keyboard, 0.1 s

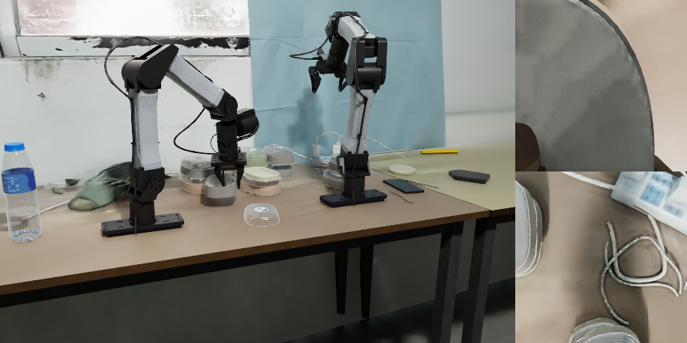R 238 111 1596, -15 87 47, 94 -2 33, 98. L -79 372 1312, 5 98 20, 100 -5 -1, 40. Camera 429, 0 25 97, 100 0 0

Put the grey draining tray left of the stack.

L> f4 x5
